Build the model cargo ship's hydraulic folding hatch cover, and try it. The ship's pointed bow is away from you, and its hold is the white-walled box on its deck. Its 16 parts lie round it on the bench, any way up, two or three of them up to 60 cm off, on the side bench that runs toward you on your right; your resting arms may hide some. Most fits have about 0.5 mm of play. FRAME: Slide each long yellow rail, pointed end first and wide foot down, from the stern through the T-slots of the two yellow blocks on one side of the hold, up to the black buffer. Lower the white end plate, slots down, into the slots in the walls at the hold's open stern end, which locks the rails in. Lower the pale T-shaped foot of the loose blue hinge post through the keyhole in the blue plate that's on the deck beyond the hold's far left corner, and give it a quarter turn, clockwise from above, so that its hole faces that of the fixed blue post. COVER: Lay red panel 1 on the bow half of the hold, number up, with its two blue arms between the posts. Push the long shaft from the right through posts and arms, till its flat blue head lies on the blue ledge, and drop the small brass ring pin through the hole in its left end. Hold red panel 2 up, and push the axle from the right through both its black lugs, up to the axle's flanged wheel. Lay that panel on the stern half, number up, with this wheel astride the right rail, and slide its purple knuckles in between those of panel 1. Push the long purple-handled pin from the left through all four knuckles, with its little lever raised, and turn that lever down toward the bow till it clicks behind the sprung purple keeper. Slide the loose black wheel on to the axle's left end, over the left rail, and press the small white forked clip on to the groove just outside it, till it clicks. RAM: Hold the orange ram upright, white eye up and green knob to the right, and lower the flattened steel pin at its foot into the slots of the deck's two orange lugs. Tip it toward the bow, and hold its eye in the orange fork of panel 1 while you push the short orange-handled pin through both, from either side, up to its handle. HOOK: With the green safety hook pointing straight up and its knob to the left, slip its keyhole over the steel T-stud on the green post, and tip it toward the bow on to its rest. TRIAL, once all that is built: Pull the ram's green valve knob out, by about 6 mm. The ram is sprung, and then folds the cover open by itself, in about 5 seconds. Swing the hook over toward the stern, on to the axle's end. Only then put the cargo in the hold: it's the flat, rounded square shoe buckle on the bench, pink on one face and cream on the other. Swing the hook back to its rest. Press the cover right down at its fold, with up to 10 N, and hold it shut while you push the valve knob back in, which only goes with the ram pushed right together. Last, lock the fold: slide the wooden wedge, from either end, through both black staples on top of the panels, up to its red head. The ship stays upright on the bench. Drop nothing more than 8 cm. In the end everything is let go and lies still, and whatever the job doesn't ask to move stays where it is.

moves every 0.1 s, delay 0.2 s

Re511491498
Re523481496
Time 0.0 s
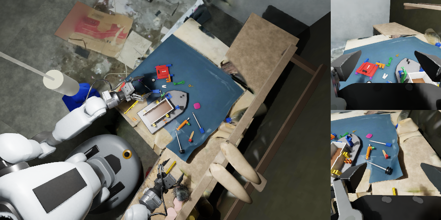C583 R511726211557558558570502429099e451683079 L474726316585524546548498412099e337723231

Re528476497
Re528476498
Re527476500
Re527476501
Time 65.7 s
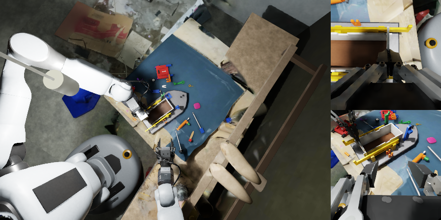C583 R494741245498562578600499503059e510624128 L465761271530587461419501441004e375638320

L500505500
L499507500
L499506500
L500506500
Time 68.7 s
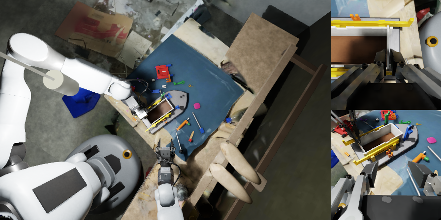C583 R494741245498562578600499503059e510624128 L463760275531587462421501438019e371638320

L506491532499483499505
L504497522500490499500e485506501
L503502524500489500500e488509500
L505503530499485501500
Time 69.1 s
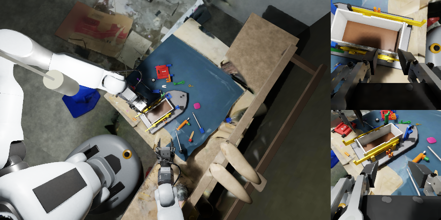C583 R494741245498562578600499503059e510624128 L464755286538587468435501424040e363636320

L503503525499489501500
L505503525500489500500
L506506531499485500500
L503505525500489500500
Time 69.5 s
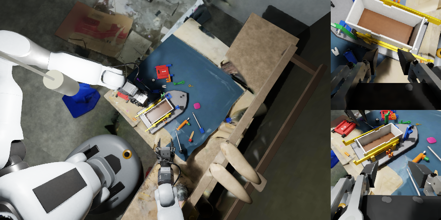C583 R494741245498562578600499503059e510624128 L466756295543587474449499414040e360639321

L504506525500488500500
L507508529499484500500
L503507524500489500500
L503508521500491500500
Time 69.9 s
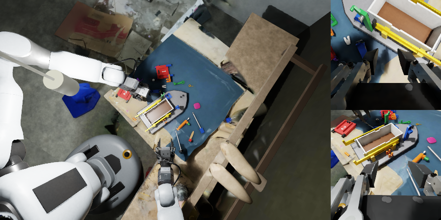C583 R494741245498562578600499503059e510624128 L468759306547587483468499405040e359641320

L505508522499489500500
L504509522499489500500
L503506513500493500500
L503507508500494500500
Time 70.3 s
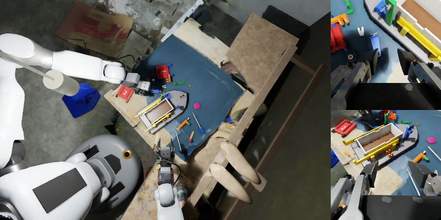C583 R494741245498562578600499503059e510624128 L469762314549587489482498402040e360644320

L504509505499494500500
L502509505499495500500
L502507505500496500500
L503505505500496500500
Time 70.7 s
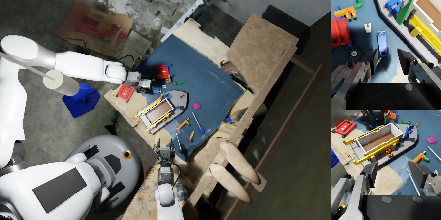C583 R494741245498562578600499503059e510624128 L470766316549587492489497401040e361646320

L503505503500496500500
L502506504500496500500
L502506503499496500500
L502503503
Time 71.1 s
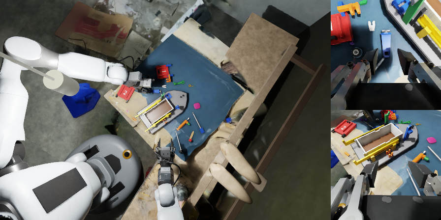C583 R494741245498562578600499503059e510624128 L470769318549587495495498400040e362648320

L502500501
hold
hold
hold
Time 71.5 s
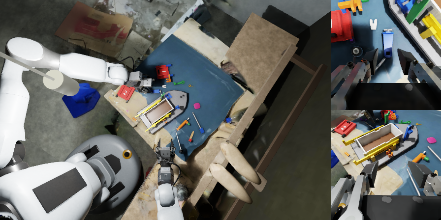C583 R494741245498562578600499503059e510624128 L471769319549587496497497400040e363649320

hold
L501503500
L501506500
L500506500
L501506500
L501507500
L500506501
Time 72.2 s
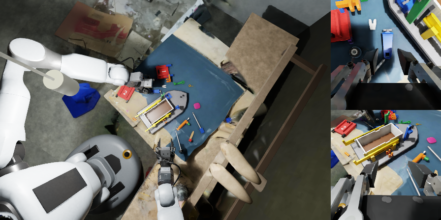C583 R494741245498562578600499503059e510624128 L472771318550587496497497400040e364650320

L500506501
L501507500499500500500
L500506500
L500506501
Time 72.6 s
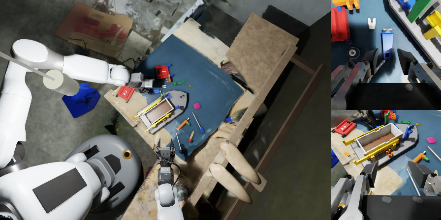C583 R494741245498562578600499503059e510624128 L472774318550587495497497400040e365651320

L502506500
L501506499
L501505500
L502506500
